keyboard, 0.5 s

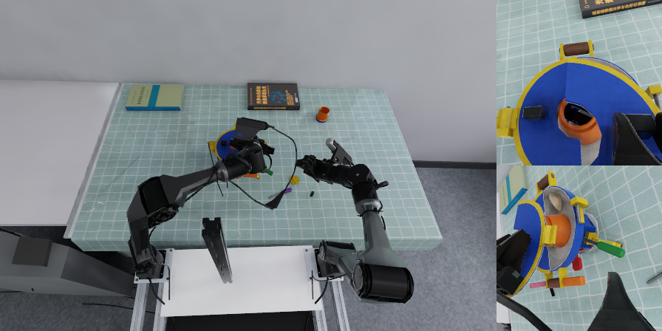R 195 739 450, -51 66 55, 70 69 -18, 39. L 24 728 539, 0 67 74, 98 15 -14, 24. Camera 968, 1 85 52, 100 -2 0

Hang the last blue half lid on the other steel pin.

L> d15 f31 s1 i7 e1 j7 x24
